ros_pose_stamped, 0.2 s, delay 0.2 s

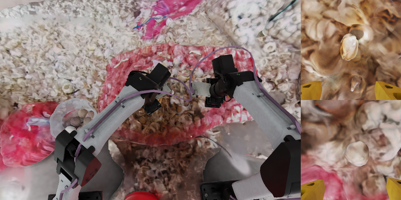R 392 -277 133, 23 -3 -97, 96 -15 23, 64. L 375 -12 136, 18 -4 -98, -84 -53 -13, 53. Camera 143 -4 789, 34 -2 -94, -7 -100 0
right_pose: {position: {x: 0.3916, y: -0.2765, z: 0.1327}, orientation: {x: 0.755, y: 0.645, z: 0.080, w: 0.085}}
right_gripper: {position: 0.0643}
left_pose: {position: {x: 0.3747, y: -0.0116, z: 0.1362}, orientation: {x: -0.870, y: 0.484, z: -0.088, w: 0.023}}
left_gripper: {position: 0.0529}

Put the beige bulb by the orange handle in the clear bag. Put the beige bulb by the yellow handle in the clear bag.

right_pose: {position: {x: 0.3914, y: -0.2765, z: 0.1325}, orientation: {x: 0.755, y: 0.645, z: 0.080, w: 0.085}}
right_gripper: {position: 0.0645}
left_pose: {position: {x: 0.3784, y: -0.0209, z: 0.1273}, orientation: {x: -0.871, y: 0.481, z: -0.092, w: 0.028}}
left_gripper: {position: 0.0516}
